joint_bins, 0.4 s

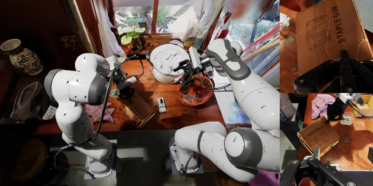R joints 9 -37 -24 -148 35 101 69, 342 -204 372, 0 75 -66, 100 0 0, 88. L joints -29 8 14 -137 -33 111 -28, 320 74 124, -55 -34 -76, -54 84 1, 0. Camera -181 28 1105, 50 -2 -87, -5 -100 0

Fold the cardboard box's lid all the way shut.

128 128 128 128 128 128 128 255 122 126 124 116 135 150 130 0
